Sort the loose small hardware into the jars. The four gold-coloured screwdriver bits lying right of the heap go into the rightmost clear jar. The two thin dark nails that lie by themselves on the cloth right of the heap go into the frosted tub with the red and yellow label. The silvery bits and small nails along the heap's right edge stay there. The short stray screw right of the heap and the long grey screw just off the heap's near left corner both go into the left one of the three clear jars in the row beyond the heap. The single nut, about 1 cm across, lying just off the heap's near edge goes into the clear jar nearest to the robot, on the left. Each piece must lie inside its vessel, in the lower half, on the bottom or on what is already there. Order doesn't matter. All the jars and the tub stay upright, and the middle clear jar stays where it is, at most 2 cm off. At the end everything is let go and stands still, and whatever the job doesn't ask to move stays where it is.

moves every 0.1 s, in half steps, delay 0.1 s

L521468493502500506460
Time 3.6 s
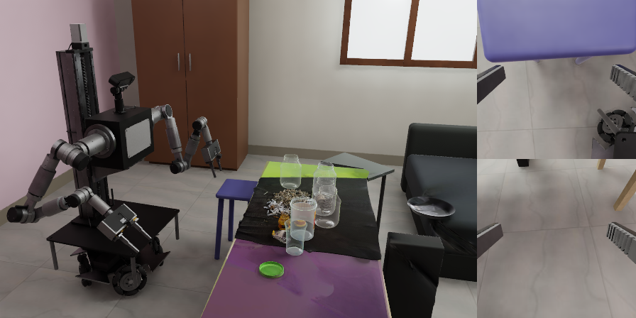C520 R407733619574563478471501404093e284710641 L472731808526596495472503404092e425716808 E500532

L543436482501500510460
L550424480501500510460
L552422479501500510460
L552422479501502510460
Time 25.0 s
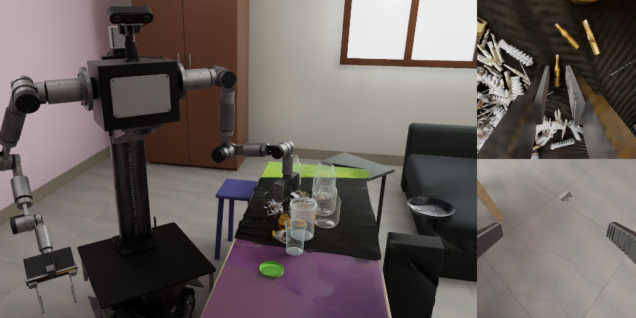C520 R358733526540564434414501449093e286643620 L553719654501600499447500416015e492654686 E500532

L500498500500500500485
L500500500500500500495
hold
hold
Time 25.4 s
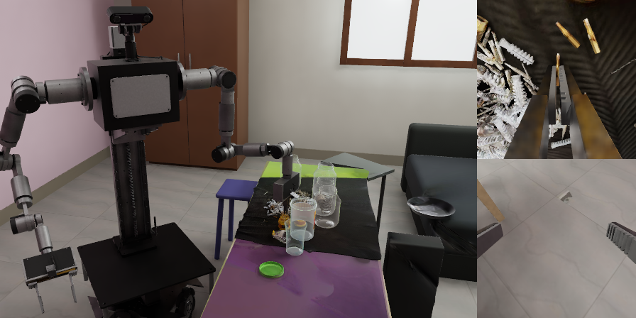C520 R358733526540564434414501449093e286643620 L553719654501600499447500416003e492654686 E500532

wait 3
L500480500
L500460500
L505436499
L513416494
L538416487
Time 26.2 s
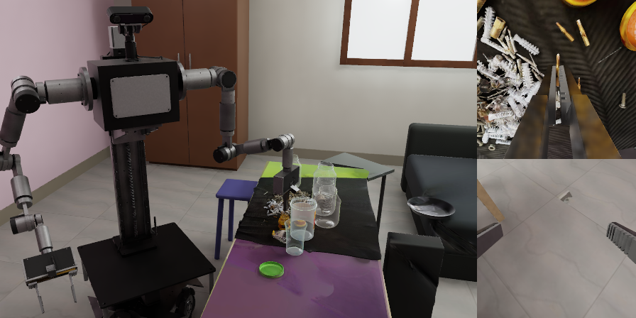C520 R358733526540564434414501449093e286643620 L553709654500600500447500415003e495653684 E500532

L557422482
L566422478
L567424476
L569424477
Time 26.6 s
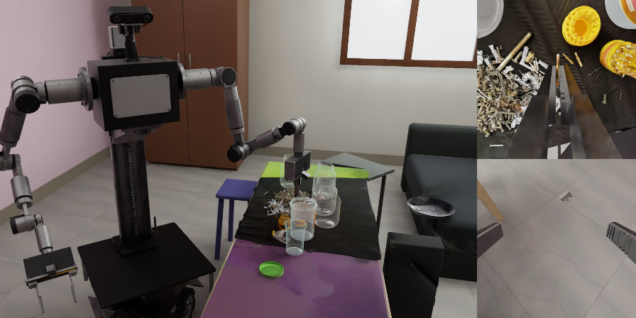C520 R358733526540564434414501449093e286643620 L565692651501600500447500415003e511648676 E500532

L567424476
L567424476
L568424479
L568422479
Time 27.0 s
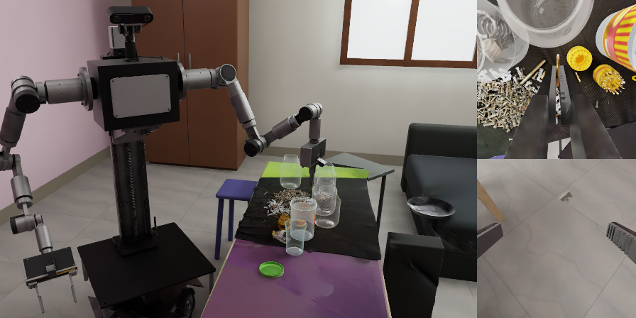C520 R358733526540564434414501449093e286643620 L581674646500600500447500415003e529636668 E500532

L567424476
L552440482500498500497
L538454487
L521474491
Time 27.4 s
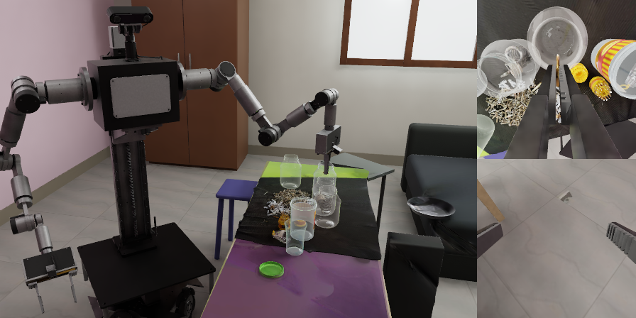C520 R358733526540564434414501449093e286643620 L591662642500600500447500415003e540625664 E500532

L506492497
hold
hold
L502518497e496506502
L508562491e484522507
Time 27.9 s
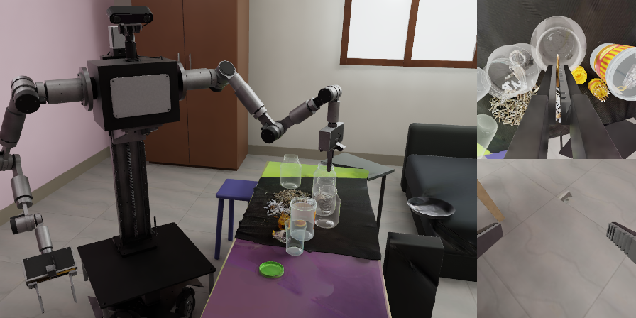C520 R358733526540564434414501449093e286643620 L593660641501600500448500415003e541623664 E500532

L511614488e471538513
L508648491e463546520
L497656501e459546523
L493636508e463540520
